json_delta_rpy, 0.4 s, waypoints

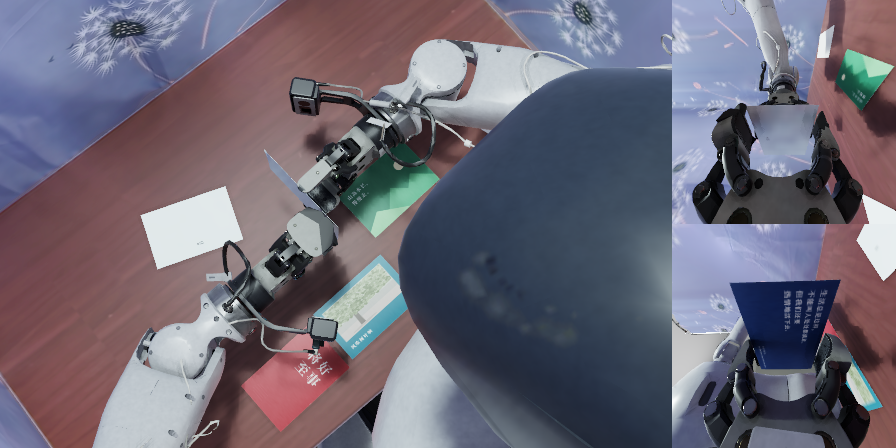R 349 -5 169, 0 100 0, -2 0 -100, 88. L 298 4 169, 0 -100 0, 1 0 -100, 84. Camera 171 98 1064, 13 -12 -98, -67 -74 0

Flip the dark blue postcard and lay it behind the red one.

{"right": {"position": {"x": -14.8, "y": 45.6, "z": -30.7}, "rotation": {"roll": -16.5, "pitch": -12.9, "yaw": 16.8}, "grip": 0.64}, "left": {"position": {"x": 11.2, "y": 103.1, "z": -7.2}, "rotation": {"roll": 2.8, "pitch": 0.8, "yaw": 5.5}, "grip": 0.85}}
